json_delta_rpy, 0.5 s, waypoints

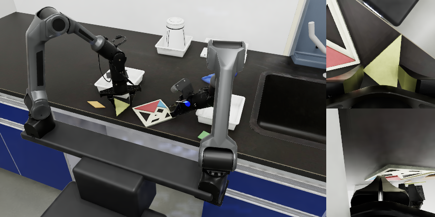R 319 -57 26, 14 79 -60, -97 23 7, 0. L 265 144 28, 2 0 -100, -59 81 -1, 58. Camera -515 -365 730, 72 30 -62, 39 -92 0

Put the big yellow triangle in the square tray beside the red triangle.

{"right": {"position": {"x": 0.5, "y": 1.1, "z": -4.1}, "rotation": {"roll": -0.2, "pitch": -0.8, "yaw": 0.9}}, "left": {"position": {"x": -1.8, "y": -73.5, "z": 24.8}, "rotation": {"roll": -0.9, "pitch": 0.1, "yaw": 10.4}, "grip": 0.63}}
